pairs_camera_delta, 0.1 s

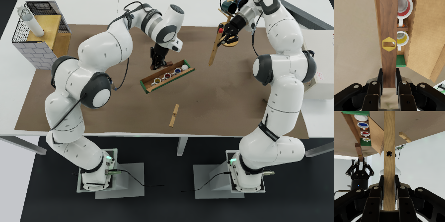R 269 -360 1075, -71 69 11, 64 70 -32, 18. L -70 -245 1118, -33 53 78, 48 81 -35, 21. Camera 1079, 0 -40 -92

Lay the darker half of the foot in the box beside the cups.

R: position x=+0 y=+0 z=+0 rotation rx=-0.1 ry=-0.1 rz=-0.1 grip=-18 | L: position x=+4 y=+0 z=+20 rotation rx=-0.8 ry=-1.1 rz=-0.3 grip=-20
